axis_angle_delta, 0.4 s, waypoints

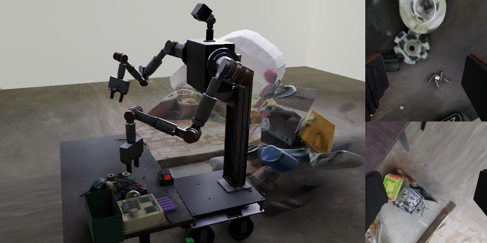R 572 -442 229, 25 2 -97, 62 -77 15, 72. L 619 288 62, -1 -2 -100, -72 -70 2, 57. Base. Camera 903 1810 873, -32 -88 -34, -94 34 0

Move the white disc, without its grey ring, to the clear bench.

left position: 3.3 -2.9 -0.6; rotation: 0.11 -0.03 0.99 12.2; gripper: 5.7
base: 0.0 0.0 0.0
